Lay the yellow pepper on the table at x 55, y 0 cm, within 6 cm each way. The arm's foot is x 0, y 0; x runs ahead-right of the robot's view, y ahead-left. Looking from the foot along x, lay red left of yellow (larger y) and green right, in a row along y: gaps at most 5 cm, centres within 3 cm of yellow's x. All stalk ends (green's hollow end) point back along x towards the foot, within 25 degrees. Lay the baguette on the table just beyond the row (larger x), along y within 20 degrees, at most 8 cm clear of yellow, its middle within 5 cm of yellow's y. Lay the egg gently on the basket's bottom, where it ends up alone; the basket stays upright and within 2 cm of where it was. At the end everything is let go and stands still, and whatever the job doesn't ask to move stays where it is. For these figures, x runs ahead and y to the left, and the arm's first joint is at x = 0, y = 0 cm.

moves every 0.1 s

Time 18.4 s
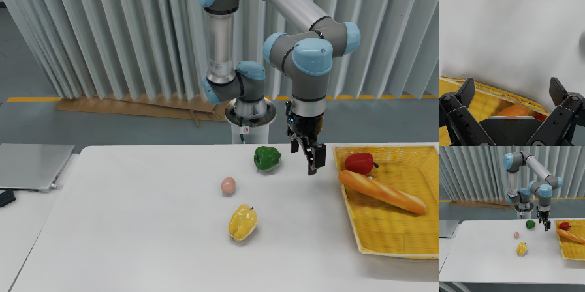C545 R547655384505599490529489405089

R510504501500501500481
R520507501500501501481
R542515502502507503481
R560522503504512505490
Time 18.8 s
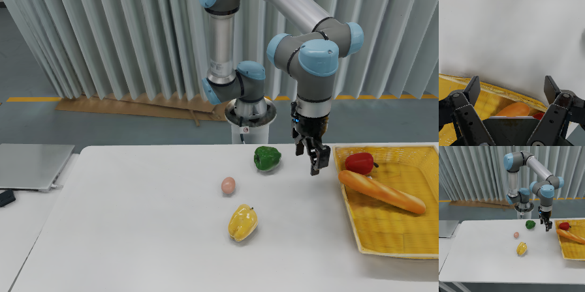C545 R550656384504599490528490404078

R578529504506520508492
R591533505507527511500
R599536506507531513500
R603538507507534515500
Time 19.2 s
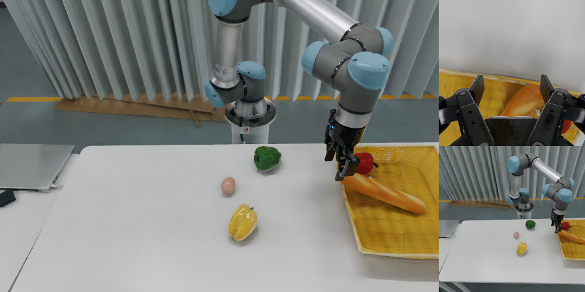C545 R572664385495600497508497400070

R604539507506534516500
R604540508505534517500
R595538507504530515500
R585536507502525513500
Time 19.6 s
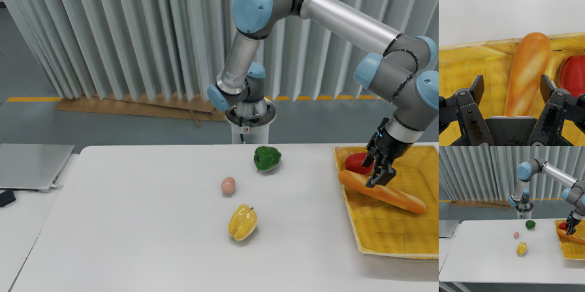C545 R596673387482598505480501402070

R568531506501518510500
R554526505501512507500
R539522504500507504500
R527519503500503502500
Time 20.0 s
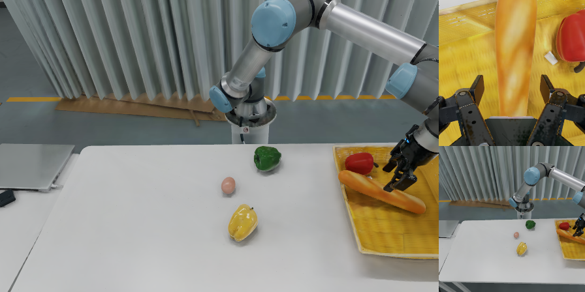C545 R610680388476597508468500405070

R517513502
R511509501
R507505500
R504503500
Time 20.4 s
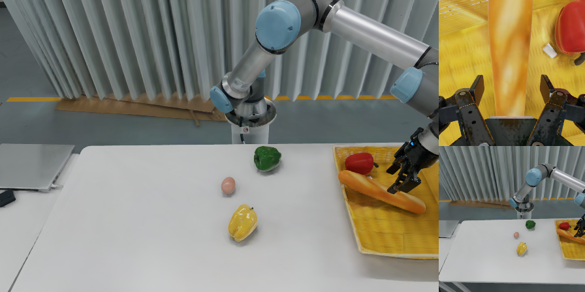C545 R613682389475597509467500405070

R503501500
R502501500
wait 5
R498508501
R496517502
R494525503
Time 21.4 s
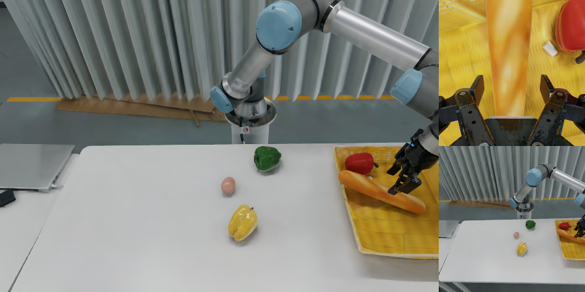C545 R614684389476597508467500405070

R492530504
R492529504
R492526503
R492522502
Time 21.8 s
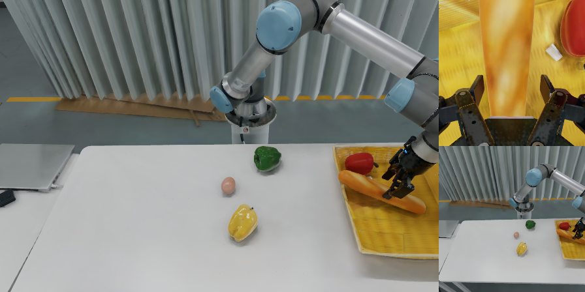C545 R612691390476597508468500405070

R493518502
R495513501
R496508500
R497505500
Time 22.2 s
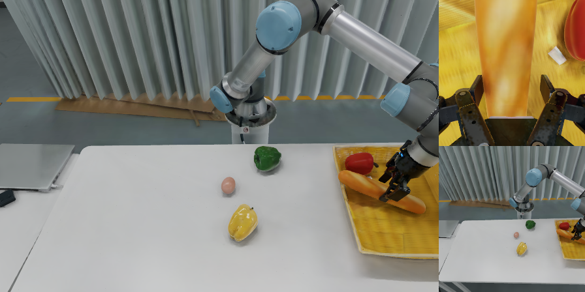C545 R611694390476597508468500405070

R497503500
R498502500
R498501500
R498501500
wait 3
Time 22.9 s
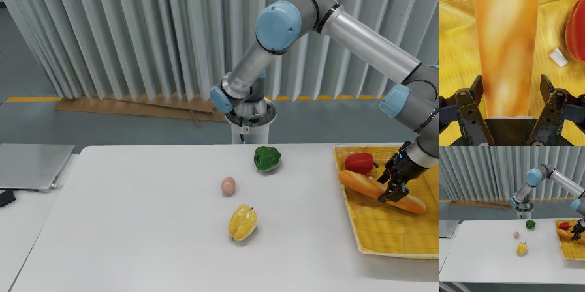C545 R611695390475597509467500405070

hold
hold
R500499500500499500460
R501499500500499500460
R501499500500499500460
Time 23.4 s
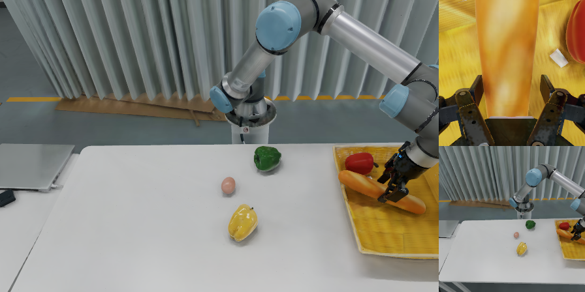C545 R611695390475597508468500405070

hold
R501499500500500500460
R501499500500500500460
R503489499500500500460
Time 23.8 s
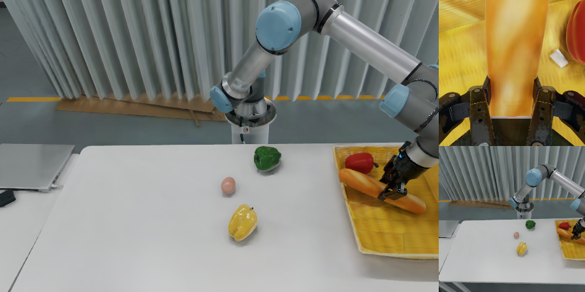C545 R611695390475597508468500405048

R506479498500500500460
R503461497
R500445496
R479440496
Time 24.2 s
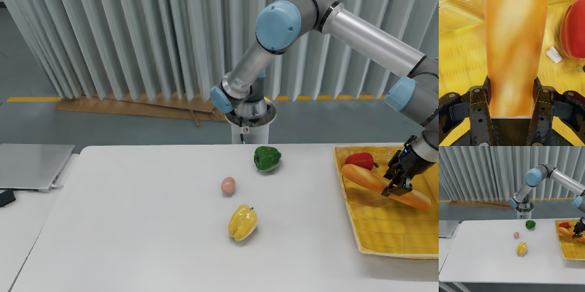C545 R612687390475596509468500405048

R460438497499501499490
R433450498499502498490
R413462500498503498490
R398478502498505497490
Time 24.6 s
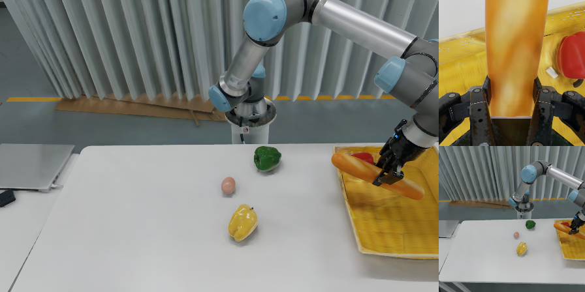C545 R601675389476597508468500405048

R390489503497505496490
R385497504497506496490
R383502505497506495490
R383504505497506495490
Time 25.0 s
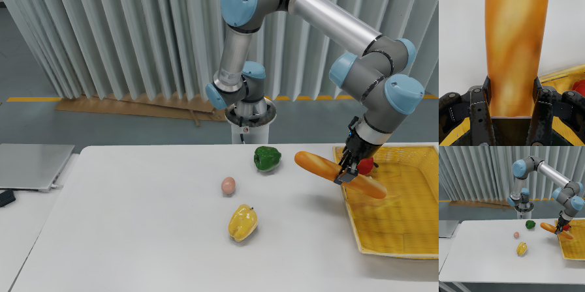C545 R571673389480598507463499407048

R382506506497506495490
R383506506497506495490
R383507506497507495490
R383507506497507495490
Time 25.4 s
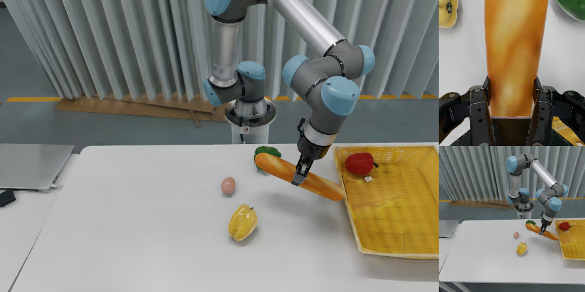C545 R543674390484599506458499409048

R383507506497507495490
R383506506497507495490
R383506507497506495490
R383506507497506494490
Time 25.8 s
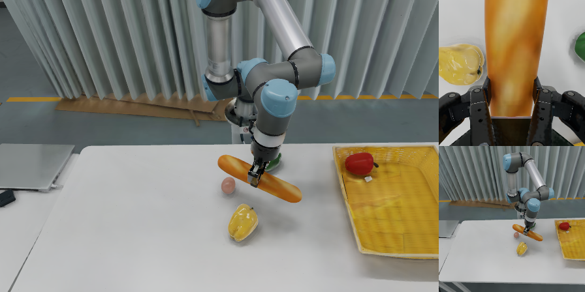C545 R515676391489599504453498412048

R383507507497506494490
R383507507497506494490
R383507506497507495490
R382509506498507495490
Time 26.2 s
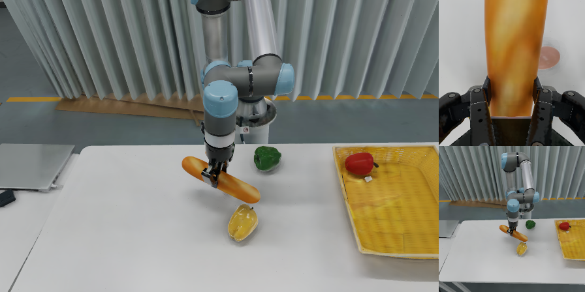C545 R487678392493600502449499414048

R382508505498507495490
R382510506498506495490
R383512506498506495490
R386520506498505496490
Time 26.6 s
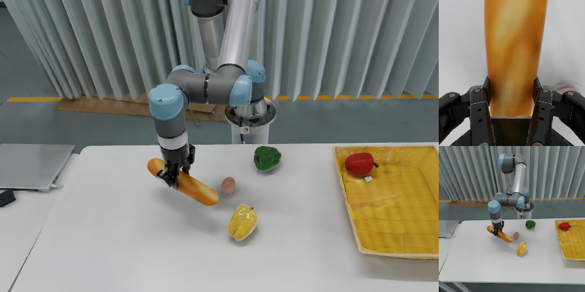C545 R459680393498600501445500417048

R388527506499504496490
R404536505499503497490
R420543505
R444544504
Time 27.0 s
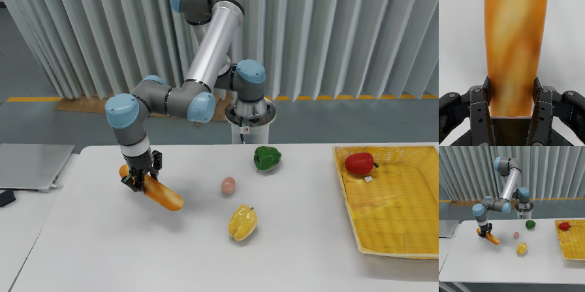C545 R436687394500600500442500418048

R463543503
R478536502
R488530501
R494522501
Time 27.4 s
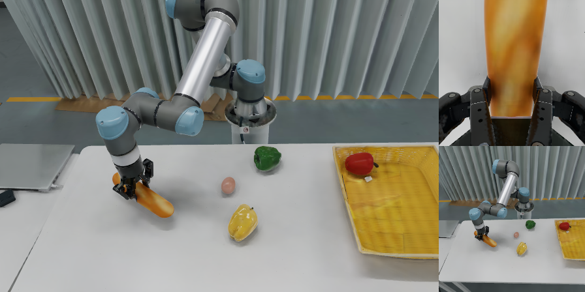C545 R429696394501600500442500418048

R497515501
R498509501
R499505501
R499503501
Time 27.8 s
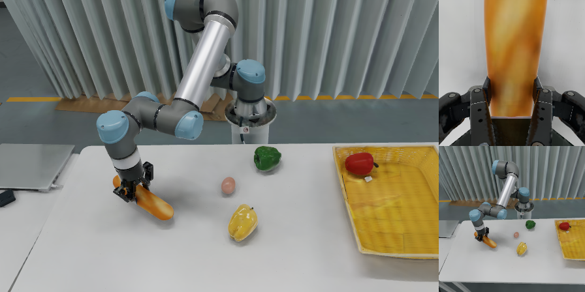C545 R428698394501600500442500418048

hold
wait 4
R501504500
R501509500
R501512500
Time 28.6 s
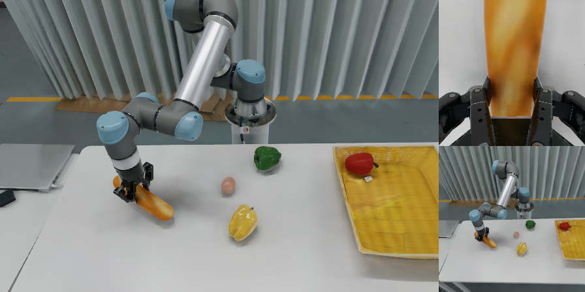C545 R428700395501600500442501419048

R500514500
R500513500
R500511500
R500508500
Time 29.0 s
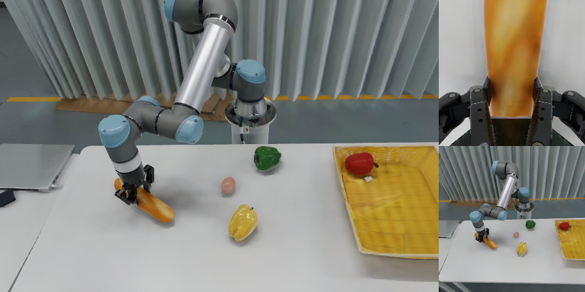C545 R428703395501600500442501419048

R500505500
R500503500
R500502500
hold
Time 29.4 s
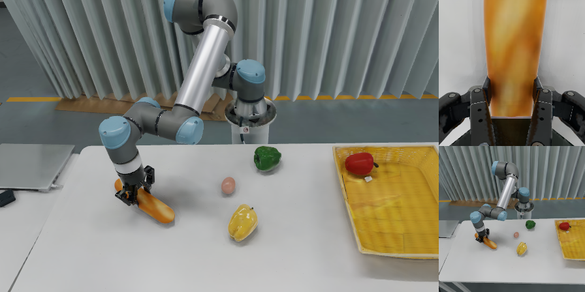C545 R428704395501600500442500419048

hold
hold
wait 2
R500500500500500500540
R500499500500500500540
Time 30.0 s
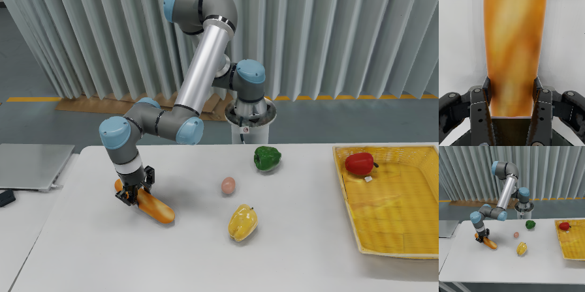C545 R428704395501600500442500419048

R500499500500500500540
R500499500500500500540
R500489500500500500538
R500479500500500500523
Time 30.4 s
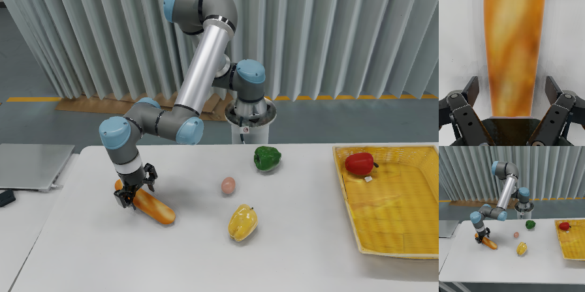C545 R428704395501600500442501419084

R506462497500499500508
R513447495499497501500
R532444488499487501500
R550444482499477501500
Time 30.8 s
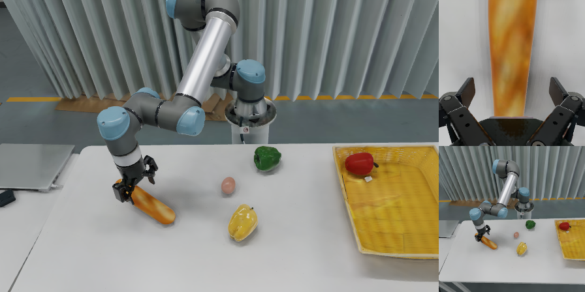C545 R431694394501600500445501416088

R566454477500464500500
R577463474500454500500
R583473472500447500500
R587481471499444500500
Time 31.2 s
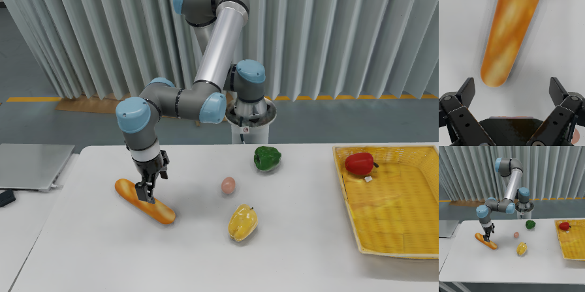C545 R446685389500600501471501404088

R589488471499442500500
R590492471499441500500
R591495471500440500500
R591496471500440500500
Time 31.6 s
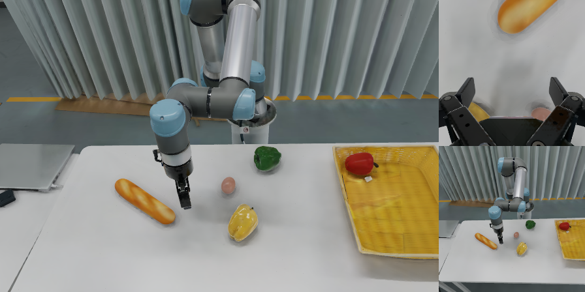C545 R470682381500600501526500403088

R590497471500441500500
R589498472500443500500
R582499473499452500500
R575502476499462500500
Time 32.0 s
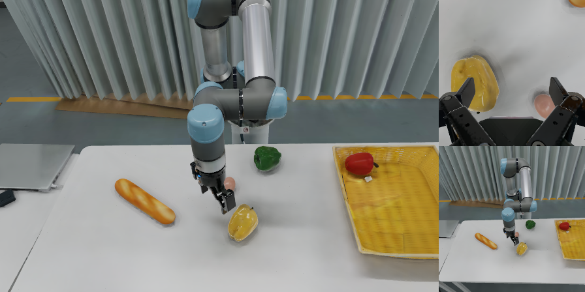C545 R490682374500600501566500425088

R562504480500474500500
R551504483500483500500
R538506487500490500500
R528507491500494500500
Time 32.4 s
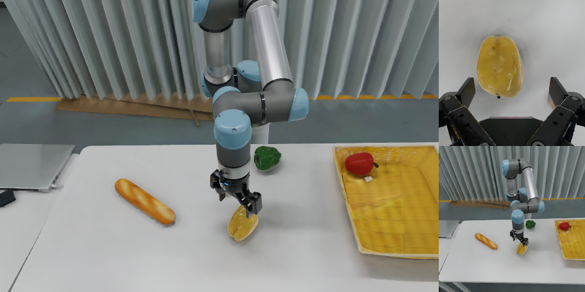C545 R502683370500600500578500437088

R518506494500497500500
R511504496
R507502497
R504501498
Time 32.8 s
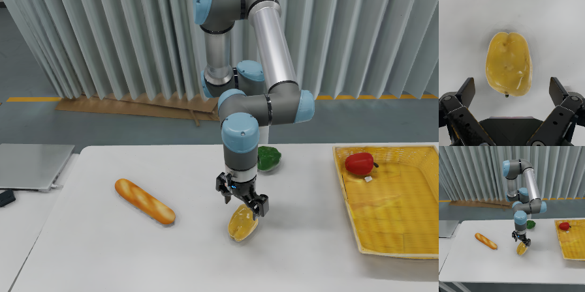C545 R507684369500600501580500439088

R502500499
hold
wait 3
R500509500
R500519500
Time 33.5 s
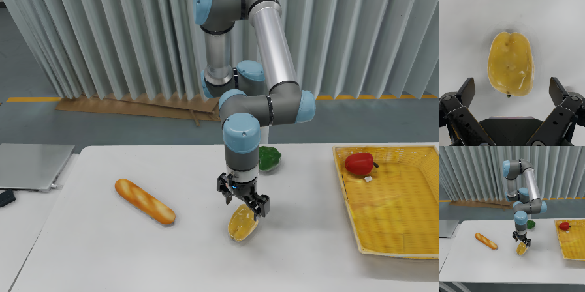C545 R507684368500600500580500440088

R500529500
R499537501
R499537501
R499536501
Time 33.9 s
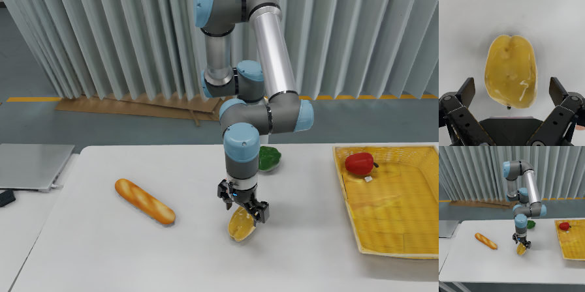C545 R507692368500600500580500440088

R499531501
R499526501
R499521501
R500518501
